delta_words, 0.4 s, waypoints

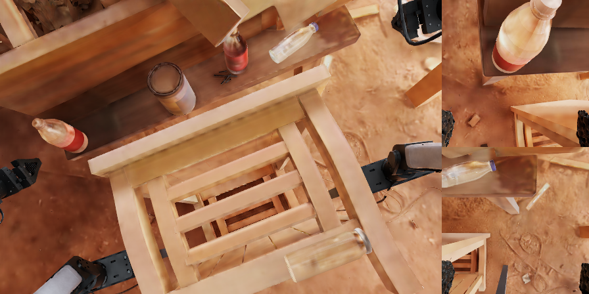R 359 582 423, -15 87 48, 94 -3 34, 94. L -573 727 141, 8 77 63, 92 -30 25, 94. Camera 890, -9 97 25, 100 9 0

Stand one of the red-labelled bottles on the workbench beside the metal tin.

L left 7 down 61 away 50 tipaway 33 cw 17 tipleft 2
